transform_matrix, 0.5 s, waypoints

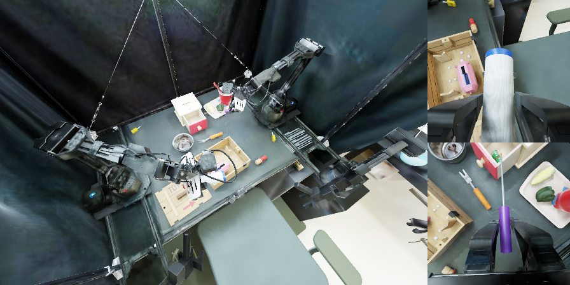R 54 -165 177, 31 38 -87, 77 -64 0, 17. L -252 140 260, -15 -56 -82, -97 26 1, 39. Camera -434 216 837, 45 -26 -85, -50 -87 0
right matrix: 0.558 0.769 0.311 0.054 0.670 -0.639 0.379 -0.165 0.490 -0.003 -0.872 0.177; gripper: 0.017
left matrix: -0.205 -0.967 -0.153 -0.252 -0.789 0.256 -0.558 0.140 0.579 0.007 -0.815 0.260; gripper: 0.039

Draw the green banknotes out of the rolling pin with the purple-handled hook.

right matrix: 0.523 0.742 0.418 0.020 0.597 -0.670 0.442 -0.204 0.608 0.019 -0.794 0.127; gripper: 0.001
left matrix: -0.204 -0.969 -0.142 -0.251 -0.791 0.248 -0.559 0.140 0.577 -0.002 -0.817 0.260; gripper: 0.000
